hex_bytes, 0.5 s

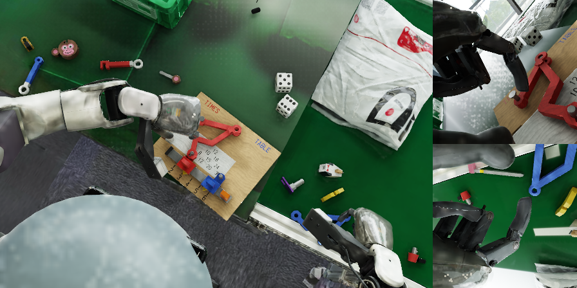R 279 1063 98, -27 96 2, 41 9 91, 32, tips 93 97 104, 39 143 135, 15 103 70, -4 109 76, -20 104 68. L -89 1060 322, 2 99 14, -100 1 7, 37, tips 96 -103 97, 41 -148 134, 15 -102 70, -3 -112 70, -17 -107 70. Camera 1157, 0 96 27, 100 0 0

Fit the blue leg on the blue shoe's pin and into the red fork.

7787E49806AD84DA80AE6800800800800800800800800800800800800800800800708A1D6F379998A5B1846800800800800800800800800800800800800800800800
